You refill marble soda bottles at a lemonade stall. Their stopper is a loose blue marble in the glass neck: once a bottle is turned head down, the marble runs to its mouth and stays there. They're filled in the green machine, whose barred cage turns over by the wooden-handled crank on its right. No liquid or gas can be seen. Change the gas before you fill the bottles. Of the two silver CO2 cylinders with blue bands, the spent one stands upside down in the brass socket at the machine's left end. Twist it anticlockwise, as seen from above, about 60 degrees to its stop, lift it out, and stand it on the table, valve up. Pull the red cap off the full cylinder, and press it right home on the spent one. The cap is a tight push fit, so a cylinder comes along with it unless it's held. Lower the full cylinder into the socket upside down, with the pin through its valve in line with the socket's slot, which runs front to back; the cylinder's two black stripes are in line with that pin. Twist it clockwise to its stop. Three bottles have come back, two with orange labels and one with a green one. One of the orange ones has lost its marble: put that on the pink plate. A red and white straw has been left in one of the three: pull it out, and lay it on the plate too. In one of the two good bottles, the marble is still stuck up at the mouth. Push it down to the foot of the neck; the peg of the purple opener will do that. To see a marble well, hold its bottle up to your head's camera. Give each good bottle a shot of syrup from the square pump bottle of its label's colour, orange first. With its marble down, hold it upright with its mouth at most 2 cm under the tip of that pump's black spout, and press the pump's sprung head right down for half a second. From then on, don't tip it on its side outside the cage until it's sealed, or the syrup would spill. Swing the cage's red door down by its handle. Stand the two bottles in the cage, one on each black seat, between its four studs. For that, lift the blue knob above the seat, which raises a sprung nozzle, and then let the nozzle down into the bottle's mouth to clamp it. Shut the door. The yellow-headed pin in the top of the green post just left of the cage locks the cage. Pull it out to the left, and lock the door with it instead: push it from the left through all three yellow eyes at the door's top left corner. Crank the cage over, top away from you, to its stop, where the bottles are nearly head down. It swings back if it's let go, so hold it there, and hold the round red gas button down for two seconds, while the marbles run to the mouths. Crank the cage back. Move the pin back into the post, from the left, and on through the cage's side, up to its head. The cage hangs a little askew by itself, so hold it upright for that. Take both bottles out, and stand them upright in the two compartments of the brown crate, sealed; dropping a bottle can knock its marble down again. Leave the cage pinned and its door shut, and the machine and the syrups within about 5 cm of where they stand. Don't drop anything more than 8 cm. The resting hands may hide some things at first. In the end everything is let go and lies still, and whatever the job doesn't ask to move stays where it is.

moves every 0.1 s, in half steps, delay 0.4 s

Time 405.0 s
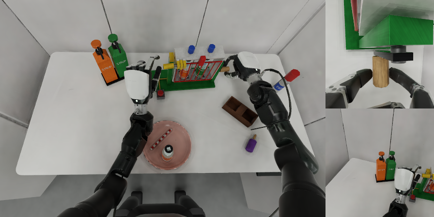C566 R578657373472591531494466594021e598619268 L502621351544517588486404526029e465647249

L504496499
L504496499
L504498499
L504498499
hold
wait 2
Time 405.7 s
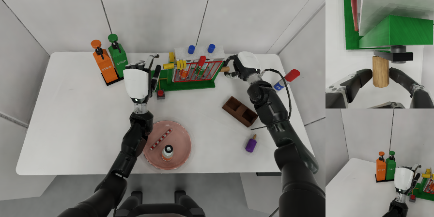C566 R578657373472591531494466594021e598619268 L502620351543517588485405526029e465647249

hold
L506500500
L510500501
L514500503
L515496501
L515496501
L517496500
L519498500
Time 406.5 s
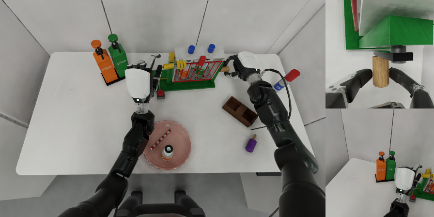C566 R578657373472591531494466594021e598619268 L503620351543518588485405526029e466647249

L519500500
L513500500
L508500501
L507498498
L507498498
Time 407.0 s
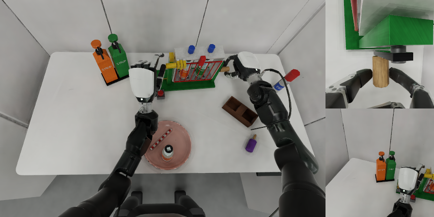C566 R578657373472591531494466594021e598619268 L506620352543518589485405526029e468646250

L507498498
L507498498
L507498498
L505498498
L504498499
L504500499
L504498499
L504498499
L504498499
L504498499
L504498499
L504500499
L504498499
hold
L479510495494504506468
L453522488487506513468
L447536482480504521494
L443550487476498526500
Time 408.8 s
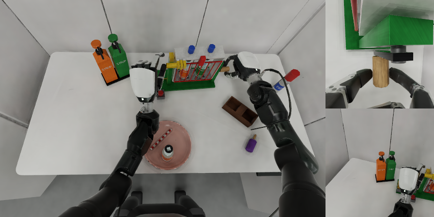C566 R578657373472591531494466594021e598619268 L506620352542517589485405526029e468646250

L448558484472498526500
L457558483472500526500
L462554481474502527500
L468554483474502527500
L472552482474502527500e477508481
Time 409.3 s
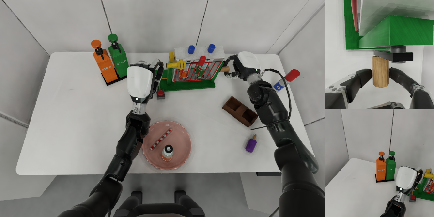C566 R578657373472591531494466594021e598619268 L505625349547537580502409541000e460649246

L479550482476504526500e484504486
L485548482475506523500
L488546485474504525500
L487544489476506528500
L494538492478508526500
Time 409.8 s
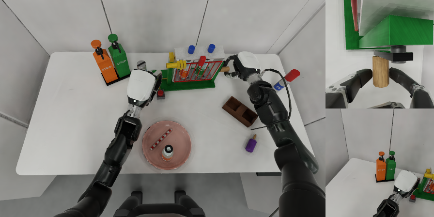C566 R578657373472591531494466594021e598619268 L504640342539567563529426561000e451651243

L490536499479508524500
L489538502479508524500
L484534509478506526500
L484532516478506528500
L483520524478504528500
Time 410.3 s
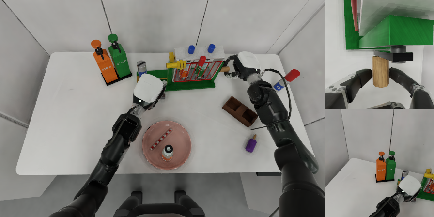C566 R578657373472591531494466594021e598619268 L505651337527586544549449571000e449650246

L483510530480504529500
L483494538481502530500
L481484542485502526500
L485480537490498516500
L486490529495496509500
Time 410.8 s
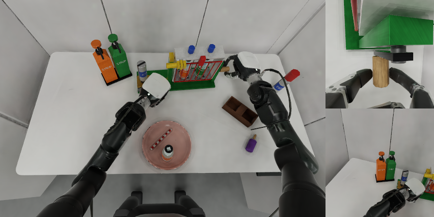C566 R578657373472591531494466594021e598619268 L506660337505598520566482572000e448643258

L487504519496496505500
L487516513494496504500
L488516511495496502500
L487514513497496503500e489488513
L489512513497496503500e488486515
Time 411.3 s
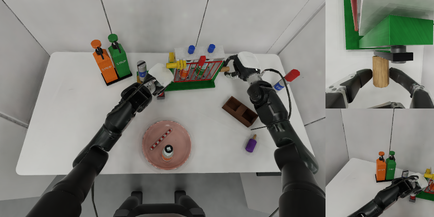C566 R578657373472591531494466594021e598619268 L504658343489599513570498571000e450635270

L485508514
L481504512498492499500
L483500511499492496500
L485500507499494496500
L485502507499494496500
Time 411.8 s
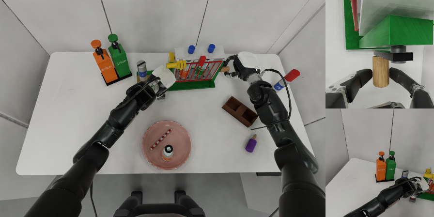C566 R578657373472591531494466594021e598619268 L505662343484598509572505570000e451633272

L485502507499494496500
L487500506
L493500502
hold
hold
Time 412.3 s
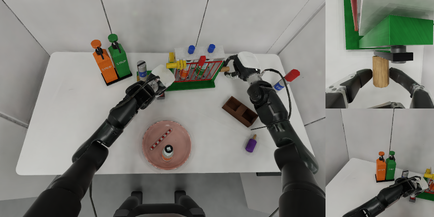C566 R578657373472591531494466594021e598619268 L504662344484598509571505571000e450632273

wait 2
R501500490500498500490
R502500482500496500490
R502496469
R502490463
R501484460
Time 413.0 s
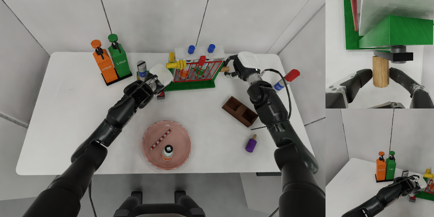C566 R578657372472591531494466594021e599620267 L503662345485598508570505572000e450632273

R502482458
R502474463
R502470465
R502464471
R502460475
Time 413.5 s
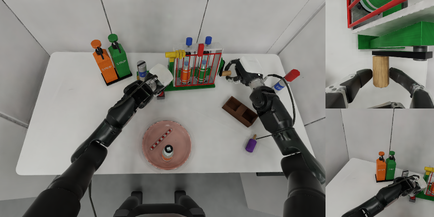C566 R579655365472591531493465594021e604621261 L502662345485598508570505572000e449632273

R500456483e512498485
R500454487e508500490
R498452495
R497450501
R497448509
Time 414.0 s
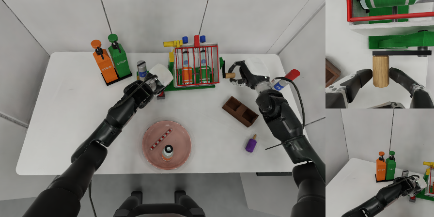C566 R580649359472591531493466594021e609620256 L502662345485598508570505572000e449632273

R497444516
R496442524e490494524
R495436532508498501490e484494528
R495436540510500501490
R493440544509500503490
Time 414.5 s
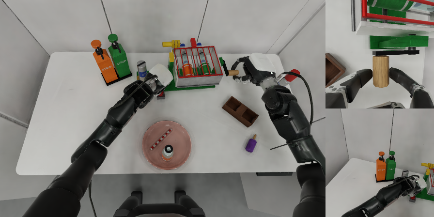C566 R580642358472592528493469595021e610618256 L502662345485598508570505572000e449632273

R493452540508500503490
R493470532
R497482522e478504520
R495486520e477506518
R495486520
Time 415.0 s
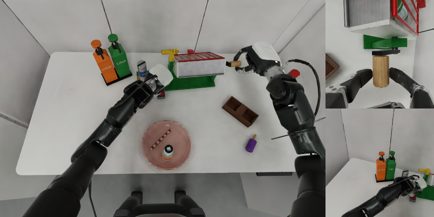C566 R579633363471591529492467594021e608616261 L502662345485598508570505572000e449632273

R496488518
R496492511
R498494506
R497496503
R497496503
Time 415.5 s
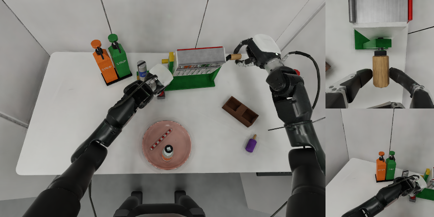C566 R579630368471591531493466594021e605616265 L502662345485598508570505572000e449632273

R497496503
R497496503
R497496501
R497496501
R497496501
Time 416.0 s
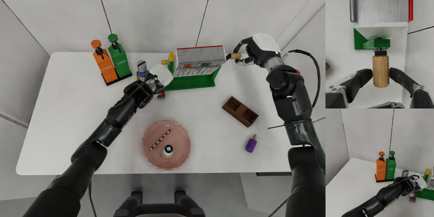C566 R579630369471591530493466594021e604616266 L502662345485598508570505572000e449632273

R497496501
R497496501
R497496501
R497496501
R497496501 L501516503500498500500
R497496501 L502528505500496500500
R497496501 L502528501
R497496501 L503526497
R497496501 L505522498
R497496501 L505516498
R497496501 L503516497
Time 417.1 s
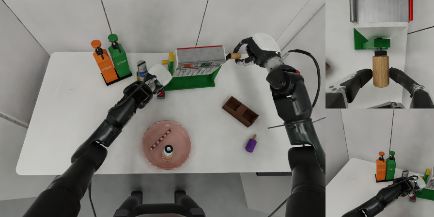C566 R579630369471591530493466594021e604616266 L502664346485599508568504573000e449632272

R497496501 L504518495
R497496501 L504520495
R497496501 L504520495
L502522494
L502520494
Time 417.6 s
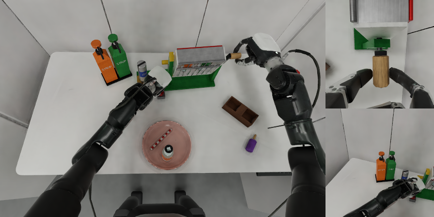C566 R579630369471591530493466594021e604616266 L502668346486599509568503573000e450633272

L503520492
L501518490
L501518490
L501518490
L501518490
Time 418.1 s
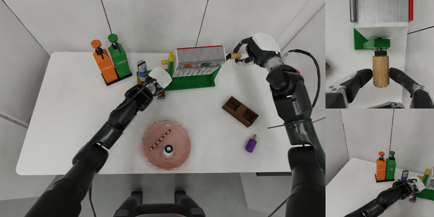C566 R579630369471591530493466594021e604616266 L502669347486599510568502573000e450634271

L501518490
L501518490
L501518490
L501518490
L501518490
L501518490
L501518490
L501518490
L501518490
L501518490
L501518490
L501518490
L501518490
L501518490
L501518490
L501518490
L501518490
L501518490
L501518490
L501518490
L501518490
L501518490
L501518490
L501518490
L501518490
L501518490
L501518490
L501518490
L501518490
L501518490
L501518490
L501518490
L501518490
L501518490
L501518490
L501518490
L501518490
L501518490
L501518490
L501518490
L501518490
L501518490
L501518490
L501496490
L501474490
L500458494
L501450496
R503506486500498500490 L504462501
R504512470500496500490 L504476506
R507524462e503532465 L501494503
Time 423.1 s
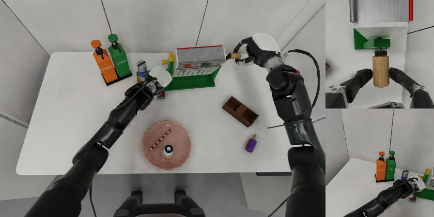C566 R579630369471591530493466594021e604616266 L502666346485599508568504574000e450633272

R507532460e500536462
R503538465
R505544468
R505550474
R505556479
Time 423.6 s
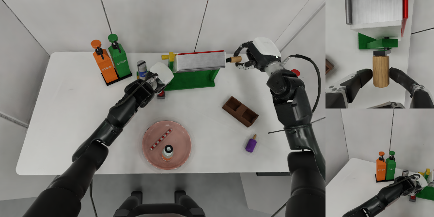C566 R579632365471591531492466594021e605619262 L503661346485599509568504573000e450632273

R505558487
R503560492
R501554503e480520497
R499546508e478516503
R497540514
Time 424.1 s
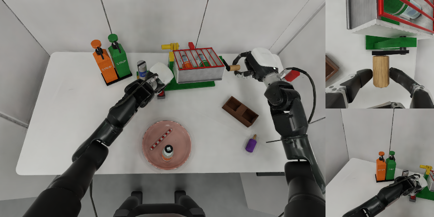C566 R580640360470590531492465593021e604624257 L503661346485599509568504573000e450632273

R499538521
R499532527
R499526527
R500518519
R500512517
